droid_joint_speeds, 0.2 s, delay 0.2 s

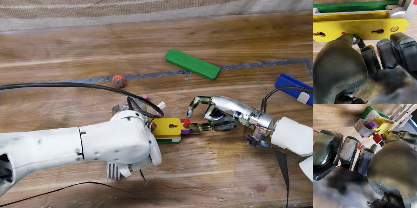R joints -48 -38 -10 -89 7 19 31, 510 -126 86, -5 92 -38, -100 -3 5, 21, tips -9 -143 243, -8 -171 243, 5 -144 145, 30 -140 147, 46 -147 132. L joints -17 29 95 -107 -69 71 63, 544 -14 59, 14 -23 -96, 88 48 1, 0, tips -37 162 223, -40 169 226, -22 150 141, 1 149 140, 15 160 128. Camera 29 42 881, 57 -9 -82, -15 -99 0

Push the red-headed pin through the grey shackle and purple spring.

[-0.08, -0.13, 0.04, -0.39, -0.17, -0.40, -0.07, 0.81, 0.000, 0.000, 0.000, 0.000, 0.000, 0.000, 0.000, 0.000, 0.000, 0.000, 0.000, 0.000, 0.000, 0.000, 0.000, 0.00, 0.00, 0.00, 0.00, 0.00, 0.00, 0.00, 1.00, 0.000, 0.000, 0.000, 0.000, 0.000, 0.000, 0.000, 0.000, 0.000, 0.000, 0.000, 0.000, 0.000, 0.000, 0.000]
